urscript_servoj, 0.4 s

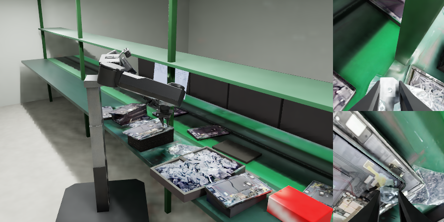R joints -75 23 113 -113 -70 -23 70, 319 -47 122, 6 -2 -100, 96 -27 6, 24. L joints 27 -72 -78 125 62 28 -9, 313 251 133, 66 -38 -65, -48 -88 4, 24. Camera 95 -1756 842, 13 93 -34, 99 -13 0
servoj([-1.3101, 0.4020, 1.9636, -1.9719, -1.2136, -0.4044, 1.2257]) # right
rq_move(193) # right
servoj([0.4769, -1.2609, -1.3549, 2.1855, 1.0873, 0.4904, -0.1590]) # left
rq_move(193) # left

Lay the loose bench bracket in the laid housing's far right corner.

servoj([-1.2972, 0.3830, 1.9751, -1.9531, -1.2076, -0.3935, 1.2167]) # right
rq_move(205) # right
servoj([0.5103, -1.3518, -1.3387, 1.9821, 1.1413, 0.2301, -0.1150]) # left
rq_move(204) # left
